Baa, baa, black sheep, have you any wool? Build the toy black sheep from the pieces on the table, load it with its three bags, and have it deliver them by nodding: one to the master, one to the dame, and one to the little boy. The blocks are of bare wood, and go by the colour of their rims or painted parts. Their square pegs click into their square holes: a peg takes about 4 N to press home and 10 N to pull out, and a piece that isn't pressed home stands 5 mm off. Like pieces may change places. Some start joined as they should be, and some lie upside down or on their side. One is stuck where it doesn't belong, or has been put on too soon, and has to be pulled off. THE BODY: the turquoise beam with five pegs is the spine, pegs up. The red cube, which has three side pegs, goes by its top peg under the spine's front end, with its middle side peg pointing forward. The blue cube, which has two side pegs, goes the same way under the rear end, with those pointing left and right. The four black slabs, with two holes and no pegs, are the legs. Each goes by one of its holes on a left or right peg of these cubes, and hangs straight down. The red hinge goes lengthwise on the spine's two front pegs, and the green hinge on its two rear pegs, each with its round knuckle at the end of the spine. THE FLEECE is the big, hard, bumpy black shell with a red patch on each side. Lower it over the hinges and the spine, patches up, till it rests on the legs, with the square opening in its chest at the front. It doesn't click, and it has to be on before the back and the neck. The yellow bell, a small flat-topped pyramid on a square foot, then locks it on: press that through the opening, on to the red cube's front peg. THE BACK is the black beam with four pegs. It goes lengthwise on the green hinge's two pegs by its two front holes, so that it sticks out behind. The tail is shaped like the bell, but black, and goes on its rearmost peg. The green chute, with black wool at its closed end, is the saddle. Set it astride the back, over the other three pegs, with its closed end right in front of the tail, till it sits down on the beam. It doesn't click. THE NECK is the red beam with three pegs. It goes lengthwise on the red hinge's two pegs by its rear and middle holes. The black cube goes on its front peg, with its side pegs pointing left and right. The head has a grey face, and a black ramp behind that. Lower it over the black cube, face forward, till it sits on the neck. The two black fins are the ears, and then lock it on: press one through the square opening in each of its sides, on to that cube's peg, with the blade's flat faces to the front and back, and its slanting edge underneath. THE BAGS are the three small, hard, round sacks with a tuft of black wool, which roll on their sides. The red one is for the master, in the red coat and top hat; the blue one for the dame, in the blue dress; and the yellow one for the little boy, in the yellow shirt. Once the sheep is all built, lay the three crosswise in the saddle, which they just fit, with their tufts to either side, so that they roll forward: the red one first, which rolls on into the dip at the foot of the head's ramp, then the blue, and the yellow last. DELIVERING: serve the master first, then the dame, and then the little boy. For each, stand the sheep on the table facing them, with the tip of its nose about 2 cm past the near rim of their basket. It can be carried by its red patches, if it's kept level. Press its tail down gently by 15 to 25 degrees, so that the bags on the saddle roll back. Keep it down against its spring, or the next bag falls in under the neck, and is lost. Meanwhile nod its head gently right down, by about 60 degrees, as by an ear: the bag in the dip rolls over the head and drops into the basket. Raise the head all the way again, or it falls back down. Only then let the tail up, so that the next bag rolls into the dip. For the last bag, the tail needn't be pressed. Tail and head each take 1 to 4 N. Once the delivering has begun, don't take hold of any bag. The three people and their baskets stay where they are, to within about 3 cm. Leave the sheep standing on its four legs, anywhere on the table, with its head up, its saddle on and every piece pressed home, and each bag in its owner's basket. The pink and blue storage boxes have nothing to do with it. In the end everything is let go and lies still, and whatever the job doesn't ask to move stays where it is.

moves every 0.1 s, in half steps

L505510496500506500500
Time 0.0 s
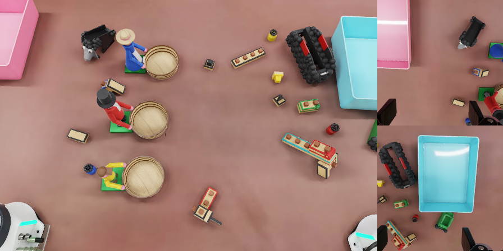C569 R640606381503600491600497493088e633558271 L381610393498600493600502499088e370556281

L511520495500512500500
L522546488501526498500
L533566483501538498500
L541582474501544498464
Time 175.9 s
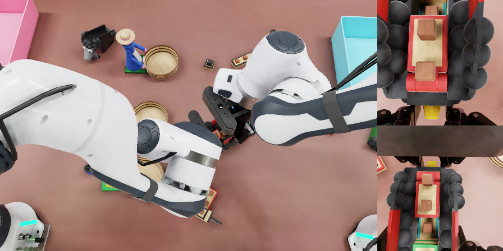C569 R522695319477597488451499587073e617562279 L500713308529594517548502412031e425581281

R444498461496498509490 L551498524499500476490
R500500500500500500490 L500500500500500500490
R500500500
hold
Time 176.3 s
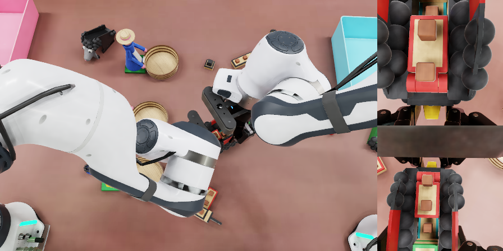C569 R522695319477597488452499587073e617562279 L500713308529594517548501412031e424580281

hold
hold
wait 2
L500500500502502497490
L500500500503502495490
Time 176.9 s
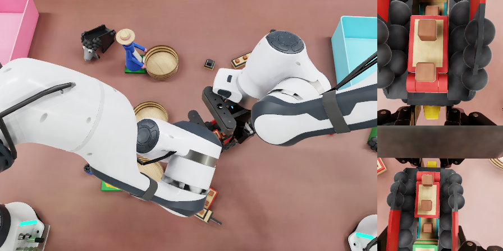C569 R522695319477597488452500588073e617562279 L500713308529594517548501412031e425580281

R500502500 L502500501506502492490
R502504501499500502490 L502502501506500487490
R502504501498500503490 L502502501508500481490
R500506500 L502502501508500477490
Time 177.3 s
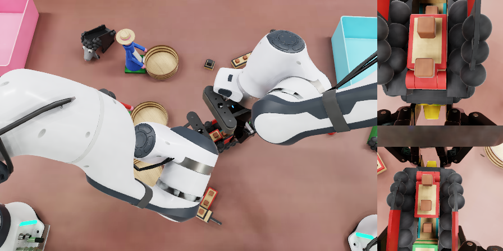C569 R522695319477597488452500588073e617562279 L500714308532593520548503412031e425579275

R500508500498498506490 L503502499509500475490
R500508500498498506490 L503502499508500474490
R500510500497498508490 L503502499508498474490
R500512500497496508490 L503502499508498474490
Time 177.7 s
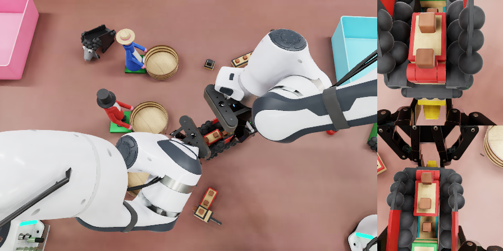C569 R523696320476596487452501588073e618562279 L501714308542587525547503412031e426575257

R500512500499496509490 L504500498505498477490
R500512500499498509490 L504500501506498480490
R501512498500498507490 L503502499504498483490
R499512497500498507490 L503502499503498485490
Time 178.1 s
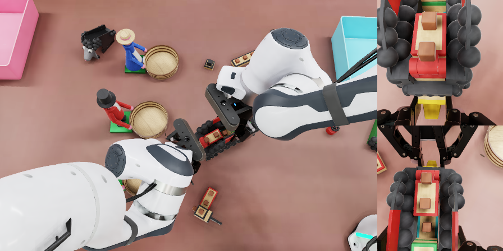C569 R523696320475596485452501588073e618563280 L501714308548583529548503412031e427576246

R499510497501498506490 L503502499501500488490
R501506498 L503502499499500490490e499506468
R501506498 L503502499498500492490e499504476
R501506498 L503502499498498492490
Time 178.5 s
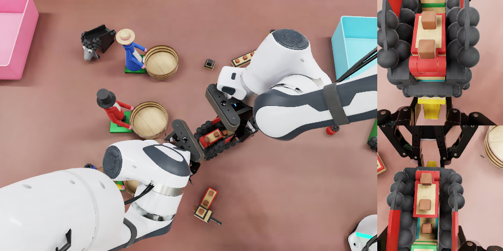C569 R523697320474595485451500587073e619563281 L501714308550582529547503412031e427577243

R501506498 L501502498497498493490
R499504497 L501502498497498493490
R499504497 L501502498497498493490
R499504497 L501502498497496493490
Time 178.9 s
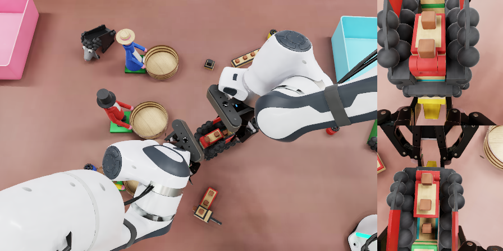C569 R523697320473595486451499587073e619563281 L501714308550582529547503412031e427577243

R499502497 L501502498497496493490
R499502497 L501500498494496498490
R499502497 L503500499491496503490
R498502496 L503500499491496503490
R496502495 L504500501493496500490
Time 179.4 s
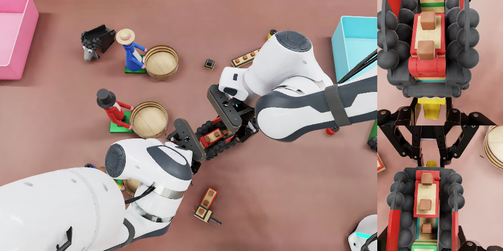C569 R523697320473595486451499587073e619563281 L501714308548583528547503412031e427577244

R494502494 L506500502495496497490
R493502493 L506500502495498497490
R489502491499500502490 L509500501495498497490
R488500489 L511498502496498495490
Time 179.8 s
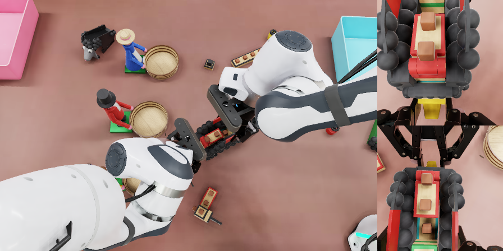C569 R523697320473595486451499587073e619563281 L501714309547583528547503412031e427576245

R484500487 L514498504496496495490
R483500486498500503490 L516498506496496495490
R479500484 L517496507494498494490
R478500483 L519496508494498494490
R476498482 L521496509494500491490
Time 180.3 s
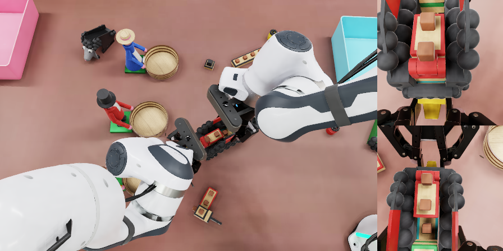C569 R523697320473595486451499587073e619563281 L501714309547584528547503412031e427576246

R473498480 L522494510492500490490
R471498478497500505490 L527494510494500487490
R468498476497500505490 L528494512494498484490
R500500500500500500490 L500500500500500500490
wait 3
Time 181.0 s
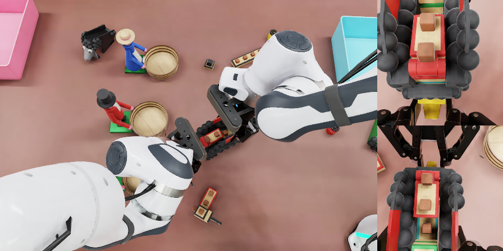C569 R523697320473595486451499587073e619563281 L501714309547584527546503411031e427576246

L500500500500500500514
L500500500500500500511
L500500500500500500511
L500500500500500500505
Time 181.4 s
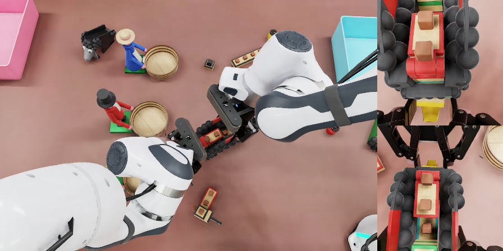C569 R523697320472595486451499587073e619563281 L501715309547584527545504411042e428577246

L500496500
L501492498
L501490498
L501490498
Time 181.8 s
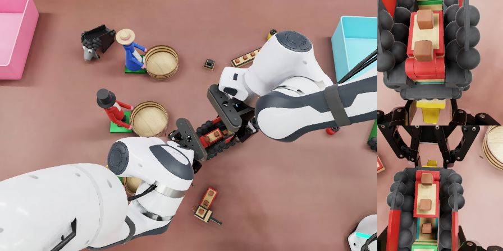C569 R523697320472595486451499587073e619563281 L501715309547584528545504411042e428577246

L499490497
L499490497
L499492497
L499492497
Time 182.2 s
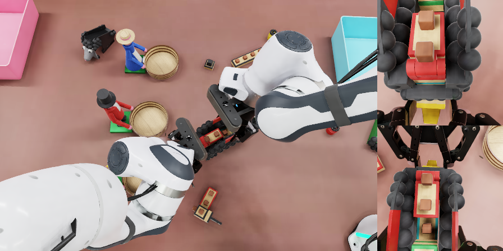C569 R523697320472595486451499587073e619563281 L501715309547584528546503411042e428577246

L499492497
L496492495
L492492494
L485492490501500496500
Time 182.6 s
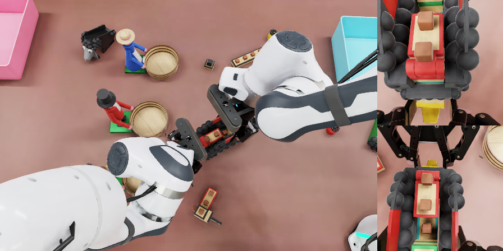C569 R523697320472595486451499587073e619563281 L501714309547584528546504411042e428577245

L477492487
L473494482500500493500
L471498478500500493500
L474500478500502493500
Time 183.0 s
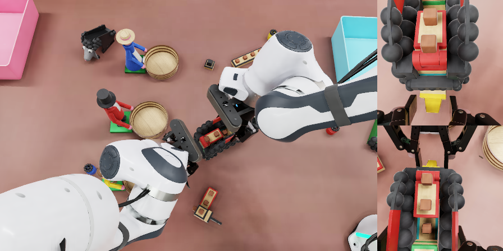C569 R523697320472595486451499587073e619563281 L498713308548583529547503412042e426576241

L474502481
L478500483e488496468
L478500486501502496500e486496467
L480500487
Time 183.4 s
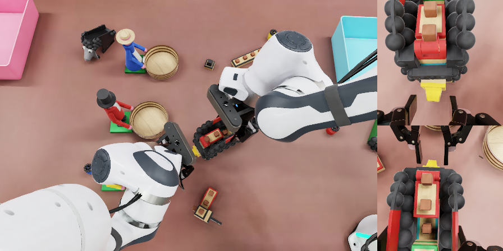C569 R523697320472595486451499587073e619563281 L495712306550582529546504411042e424575237

L481504485501500496500
L488506489
L493506496
L497506498499498497460
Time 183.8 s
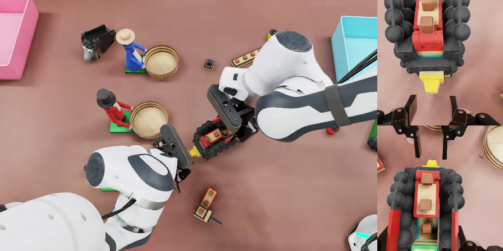C569 R523697320472595486451499587073e619563281 L494712304550581529546503411042e423575234

L499506502499498497460
L499504502501500498460
L501504503503502499477
L499504504503502499494
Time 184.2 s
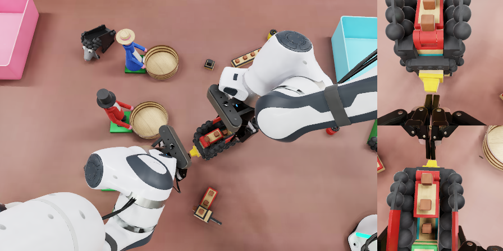C569 R523697320472595486451499587073e619563281 L494713304551581529547502412001e423575234

L499502504
L499502504
hold
hold
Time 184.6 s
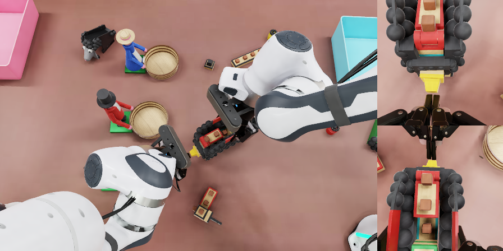C569 R523697320473595486451499587073e619563281 L493713304551581529546503411001e423575234

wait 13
L504500501
L506500502
L508500503
L507500504e504510486
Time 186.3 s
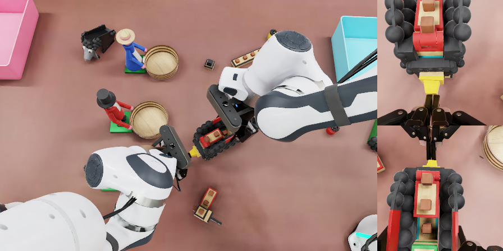C569 R523697320473595486451499587073e619563281 L494713304552580529546503411001e423575234

L505502503e506510484
L505500503
L508500503
L511496502
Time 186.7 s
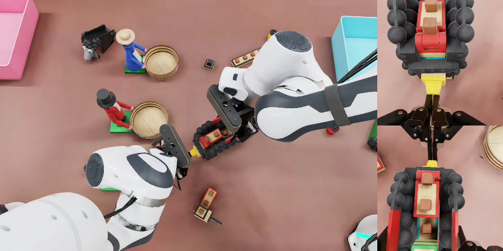C569 R523697320473595486451499587073e619563281 L494713305552580530547503412001e424575233

R498500499 L513496502
R497500498 L517494504e505510482
R493498496 L518492505e505512482
R490498493 L523492505501500498500
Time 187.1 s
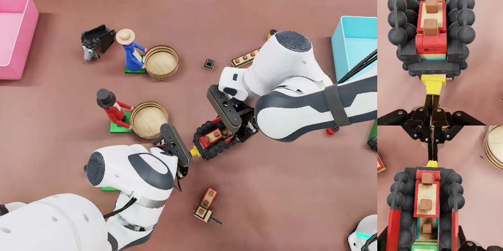C569 R523697320473595486451499587073e619563281 L494713305551581530547503412001e424576233

R487498491499500502490 L526492508
R483498489 L529492510
R480498487 L533490512
R477496485498500503490 L536488514501502496500
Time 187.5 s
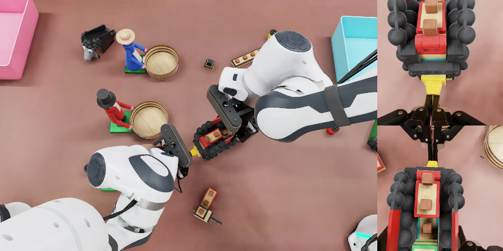C569 R523697320473595486451499587073e619563281 L495713305551581530547503412001e424576232

R473496482 L539488514
R470496480 L542486516502502494500
R467496478497500505490 L546486518502502494500
R463494476496500507490 L543486519502502494500
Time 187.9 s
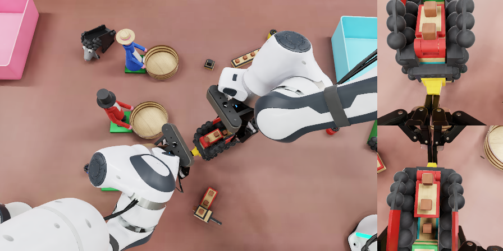C569 R523697320473595486451499587073e619563281 L496712306552580530547503412001e424577231

R460494473496500507490 L544486520502502494500
R457494471496500507490 L546484521502502494500
R453494469494500508490 L549484523503502492500
R448494466494500508490 L553482525503502492500
R500500500500500500490 L500500500500500500500
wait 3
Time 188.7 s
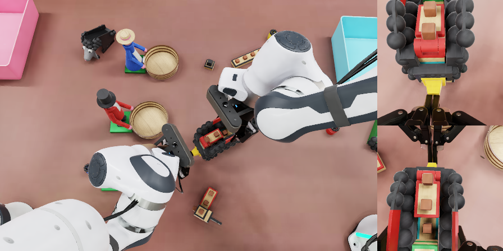C569 R523697320473595486451499587073e619563281 L496712306552580530546504411001e424577231

hold
Le499498504
Le499496509
hold
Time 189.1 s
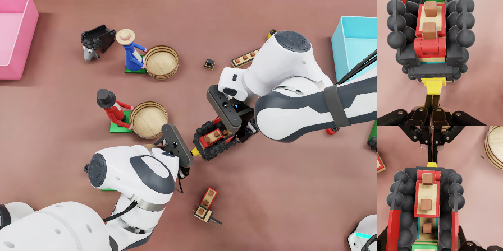C569 R523697320473595486451499587073e619563281 L496713306552580531547503412001e424577230

hold
R498500499500500500514 L495498497
R498500499500500500514 L488494492
R502490501500500500514 L472488484
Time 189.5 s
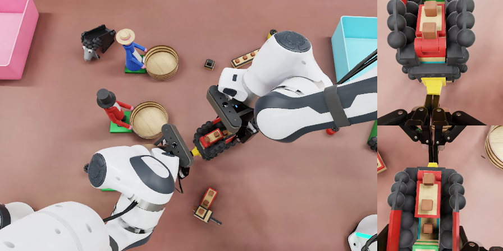C569 R523697319474595485450500587082e619563281 L495713306552580531547504412001e424577230

R502482504500500500510 L458482477
R508456517 L457456474e445454492
R516436527 L463430468e428434507
R522414543509494501500 L476428467
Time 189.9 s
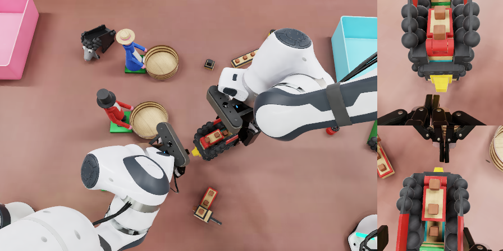C569 R524693317474595483449502586087e619561277 L493708306552579533547506412001e421575228

R527404556513488499500 L479434470493502500500
R528408559515486496500 L481450475493500500500
R515438579515486496465 L481466482494500501500
R500466598515484496465 L481480482
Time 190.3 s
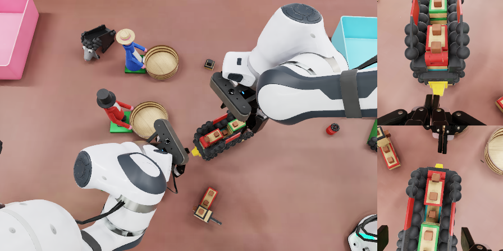C569 R527682323479597485442500582078e619558269 L493702305553579532547503412001e416570230

R488490617512482496466 L479488481
R485502598506490499482 L479492481497502505500
R473512602501492503500 L479492481497502505500
R470518607501490503500 L481492482
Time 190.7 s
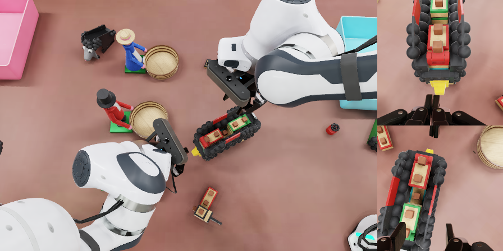C569 R527680334483598488435498576052e620561276 L492701305552579532547504412001e415569231

R467520619504486501500 L484492480
R470518600503492502500 L491494482
R469518604504492501500 L496494485
R472520611506490499500 L499498494
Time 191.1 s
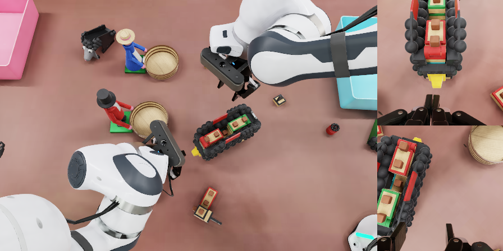C569 R524681344485598489430498571052e619567287 L490700302552580530547502412001e413567233

R473520624507486497500
R476520604506490499500 L502502504
R478526610506488499500 L501504506
R479530615507486497500 L503504507
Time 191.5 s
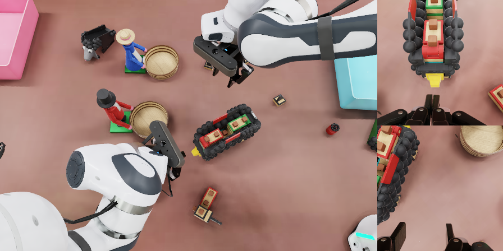C569 R521682355489599490425498566052e616573295 L490700302552580529546502411001e412566233

R480532628509482497500 L503504507
R482530610508486498500 L502504508
R481538612508486498500 L502504508
R482544618507486497500 L502504508
